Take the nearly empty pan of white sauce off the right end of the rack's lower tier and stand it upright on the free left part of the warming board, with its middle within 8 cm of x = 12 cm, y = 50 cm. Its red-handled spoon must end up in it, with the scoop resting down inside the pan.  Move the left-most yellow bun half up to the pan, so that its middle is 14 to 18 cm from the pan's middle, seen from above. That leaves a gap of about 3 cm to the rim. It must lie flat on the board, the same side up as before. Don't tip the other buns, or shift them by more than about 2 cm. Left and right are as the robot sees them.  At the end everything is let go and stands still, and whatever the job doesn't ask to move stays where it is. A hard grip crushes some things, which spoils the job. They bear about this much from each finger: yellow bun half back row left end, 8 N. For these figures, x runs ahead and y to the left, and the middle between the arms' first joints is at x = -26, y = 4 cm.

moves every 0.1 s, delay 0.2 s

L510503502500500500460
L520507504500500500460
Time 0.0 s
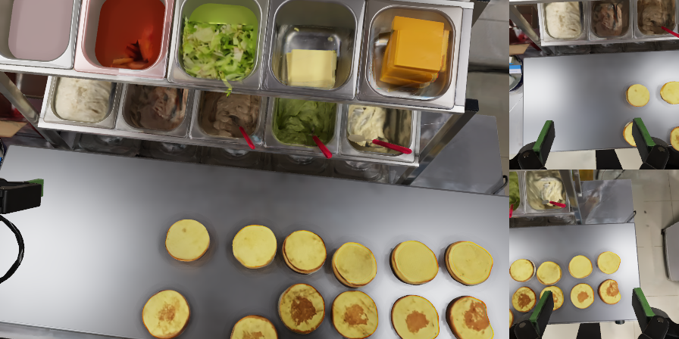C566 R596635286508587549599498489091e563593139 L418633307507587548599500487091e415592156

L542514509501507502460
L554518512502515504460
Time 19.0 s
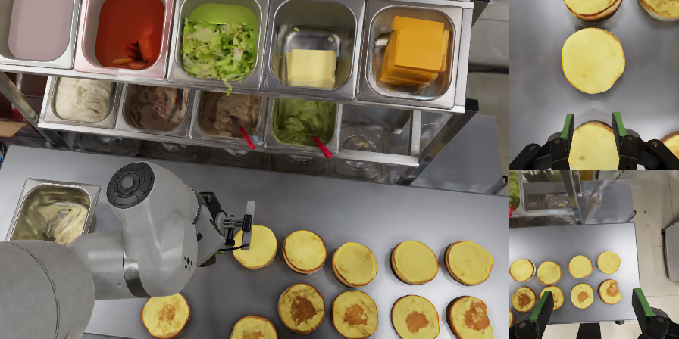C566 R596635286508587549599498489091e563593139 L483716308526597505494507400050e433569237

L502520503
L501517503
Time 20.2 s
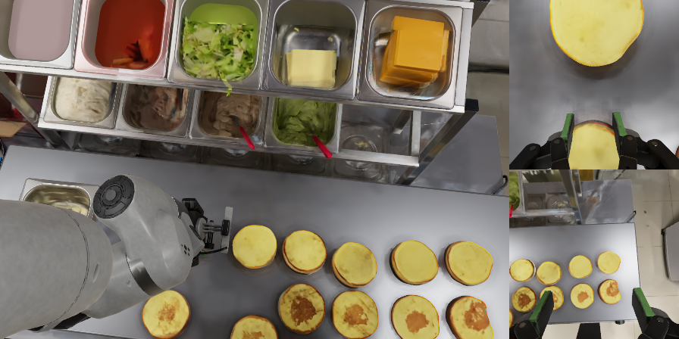C566 R596635286508587549599498489091e563593139 L470727310526596506494507400050e433573248

L475500502
L474500502
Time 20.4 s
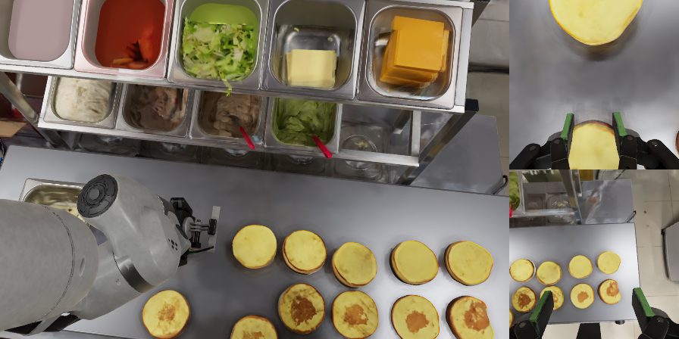C566 R596635286508587549599498489091e563593139 L464727310526596506494507400050e431572247

L474500501
L475500501
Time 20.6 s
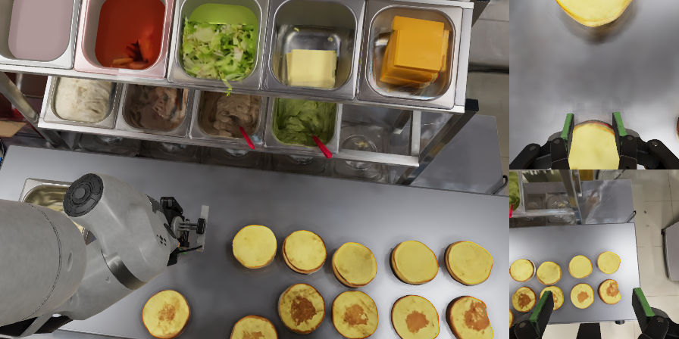C566 R596635286508587549599498489091e563593139 L459727311526596506494507400050e429572247

L482500501
L487500501
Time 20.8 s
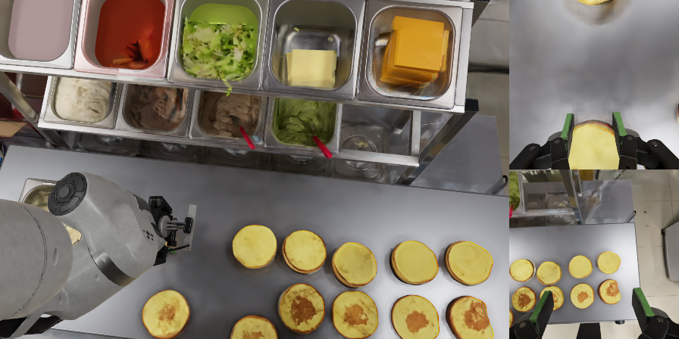C566 R596635286508587549599498489091e563593139 L455727311526596506494507400050e428571247

L495500500
L498500500
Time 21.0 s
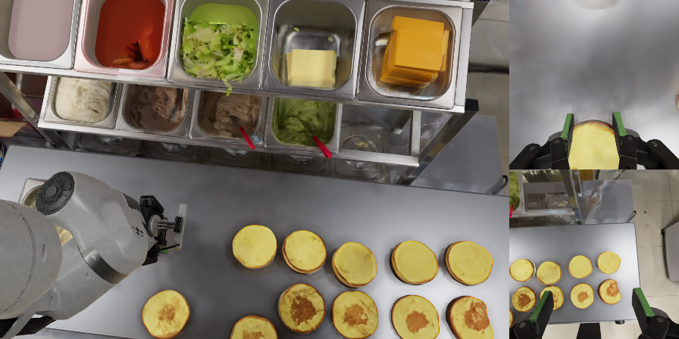C566 R596635286508587549599498489091e563593139 L451727311526596506494507400050e427571246

hold
hold
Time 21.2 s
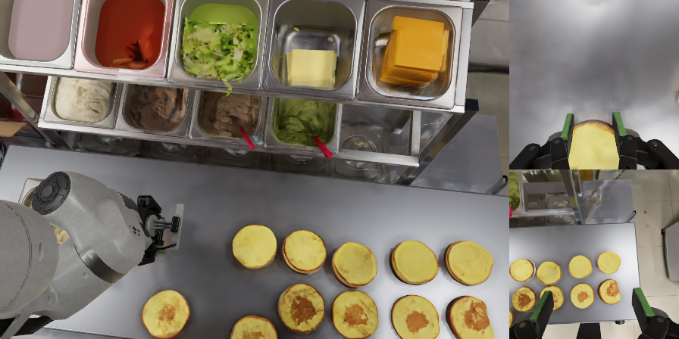C566 R596635286508587549599498489091e563593139 L450727311526596506494507400050e427571246

L506495499
L512489499
L511473497
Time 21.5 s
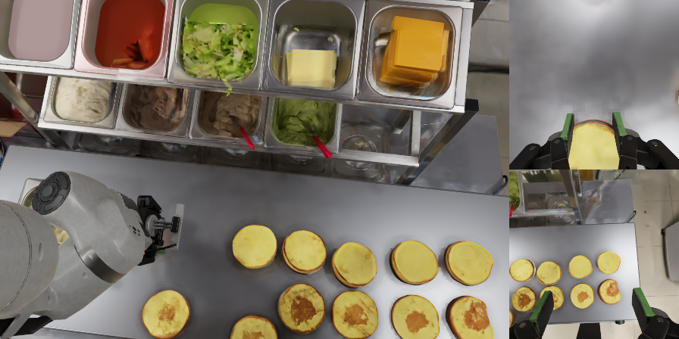C566 R596635286508587549599498489091e563593139 L451727311526596506494507400050e427571245

L504461495
L498453494
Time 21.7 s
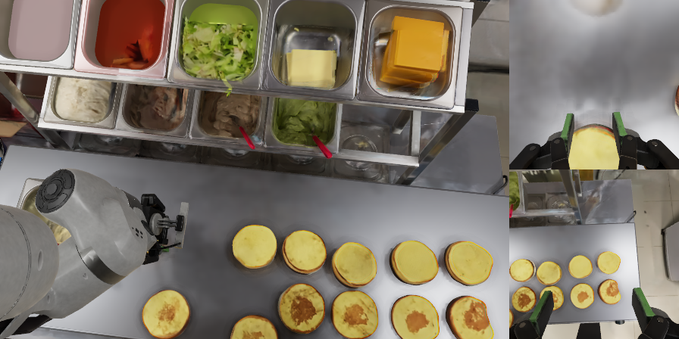C566 R596635286508587549599498489091e563593139 L454724311526596506494508400050e427570242

L497454494
L490456497
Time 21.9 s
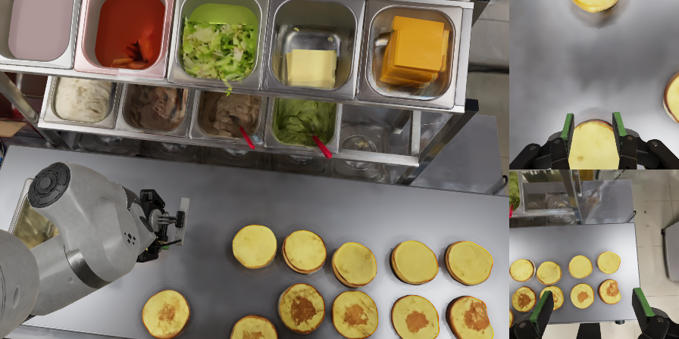C566 R596635286508587549599498489091e563593139 L454715311526596506494508400050e426567232

L483455498
L472457500
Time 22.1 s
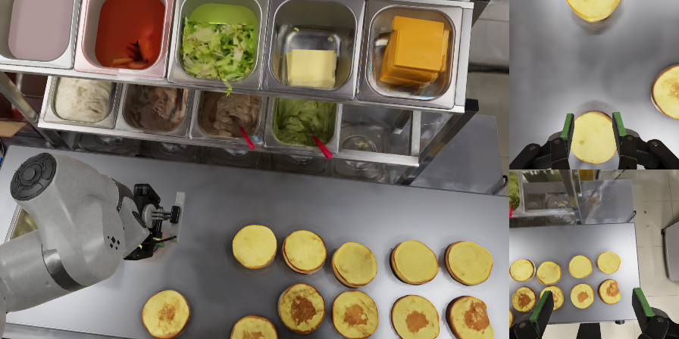C566 R596635286508587549599498489091e563593139 L453703310526596506494508400050e424565218

L466460501
L459465504
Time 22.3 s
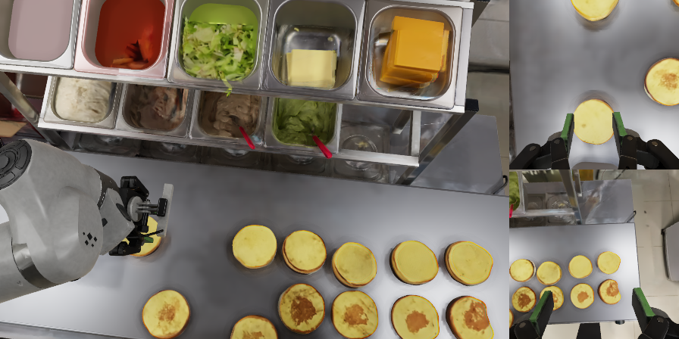C566 R596635286508587549599498489091e563593139 L448693309526596506494508400050e423566208

L457466505
L456466505
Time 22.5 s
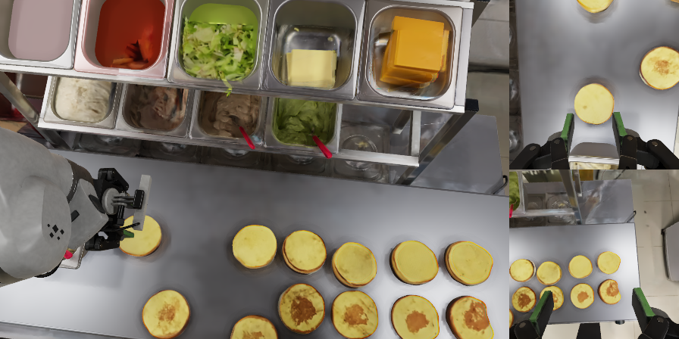C566 R596635286508587549599498489091e563593139 L439686310526596506495508400050e422566202

L456465505
L470471503
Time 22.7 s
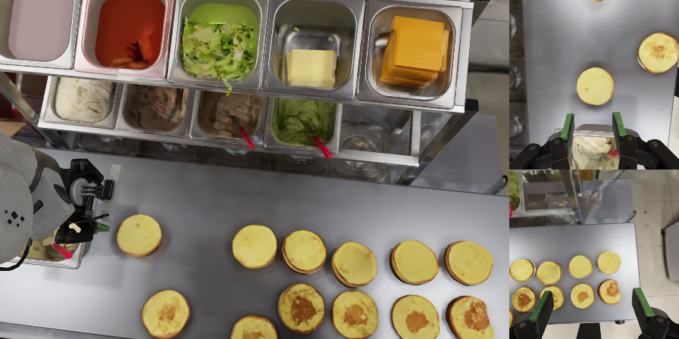C566 R596635286508587549599498489091e563593139 L430679311526596506495508400050e422567198

L483477501
L497490500
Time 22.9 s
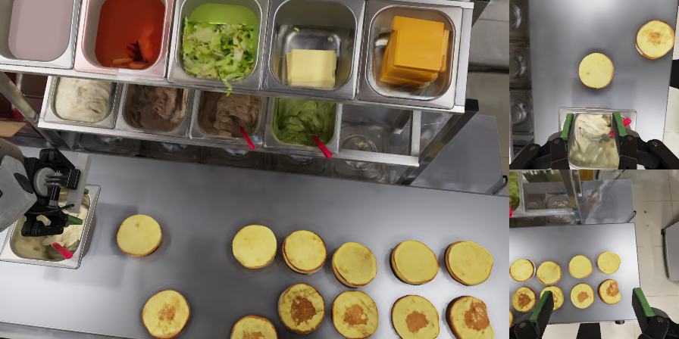C566 R596635286508587549599498489091e563593139 L422672312526596506495508400050e422567197

L499497500
L500501501
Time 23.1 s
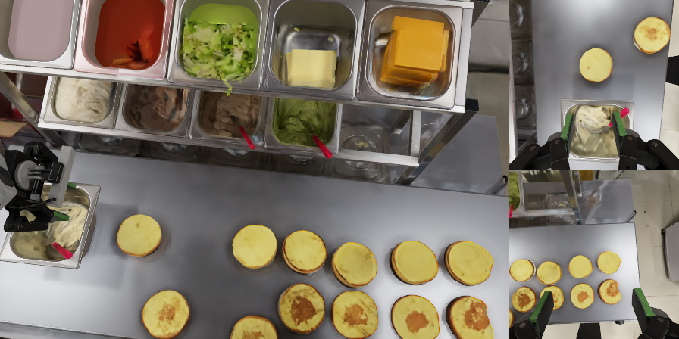C566 R596635286508587549599498489091e563593139 L421669312526596506494507400050e422568196

hold
hold
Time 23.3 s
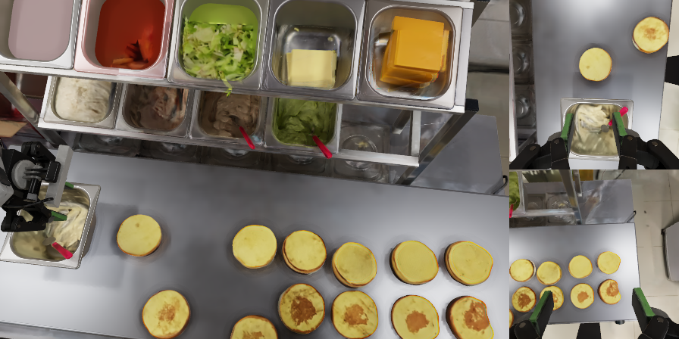C566 R596635286508587549599498489091e563593139 L421669312526596506494507400050e422568196

hold
hold
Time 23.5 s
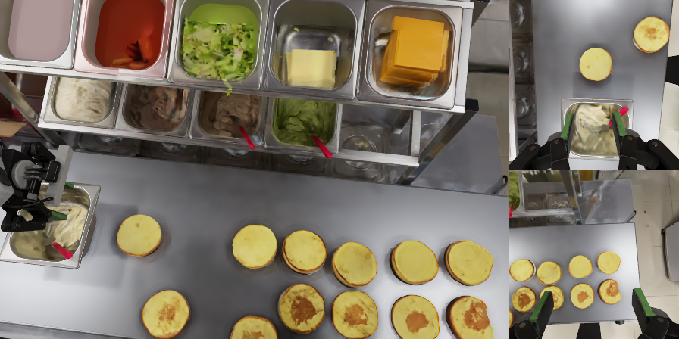C566 R596635286508587549599498489091e563593139 L421670312526596506494507400050e422568196

hold
hold
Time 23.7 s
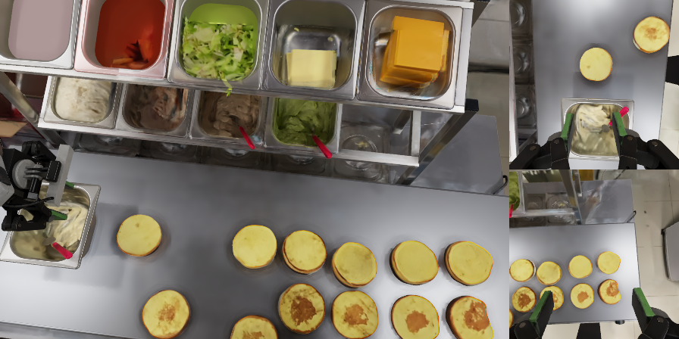C566 R596635286508587549599498489091e563593139 L421670312526596506494507400050e422568196

hold
hold
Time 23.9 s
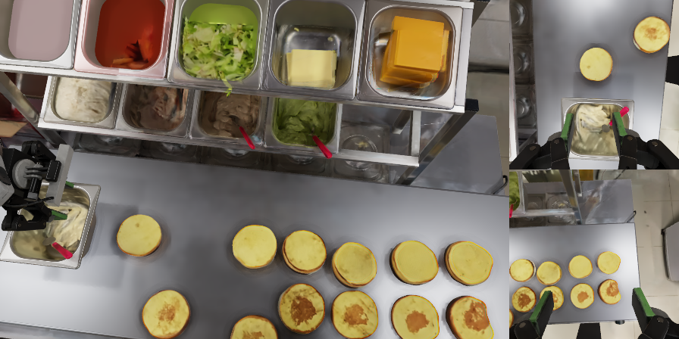C566 R596635286508587549599498489091e563593139 L421669312526596506494507400050e422568196

hold
hold
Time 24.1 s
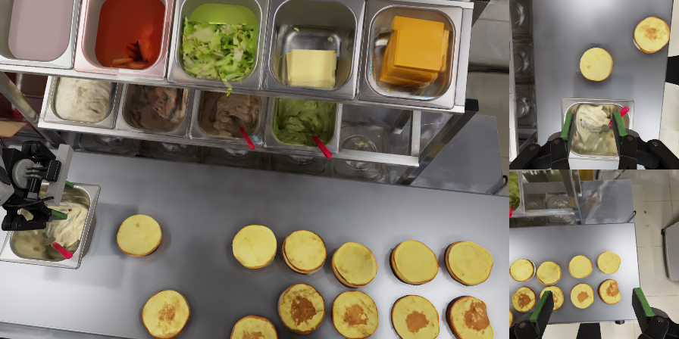C566 R596635286508587549599498489091e563593139 L421669312526596506494507400050e422568196

hold
hold
